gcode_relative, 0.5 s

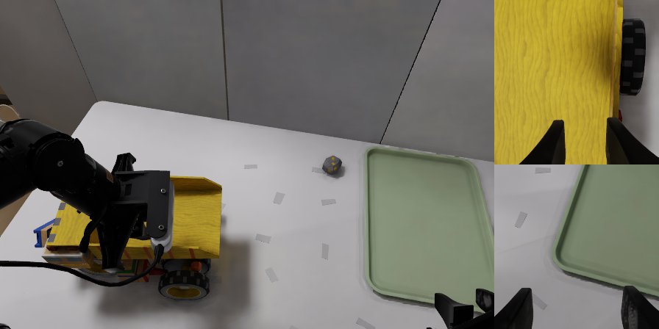R 195 -241 215, 67 23 -70, 32 -95 0, 51. L 212 200 200, 21 -20 -96, -95 -27 -15, 23. Camera -20 -9 693, 61 14 -78, 22 -97 0

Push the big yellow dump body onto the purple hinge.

T1 G91 G1 X0.0 Y0.0 Z0.0 A0.0 B0.0 C0.0 S50.7
T2 G91 G1 X40.8 Y-12.2 Z-24.3 A3.2 B1.0 C0.4 S0.0
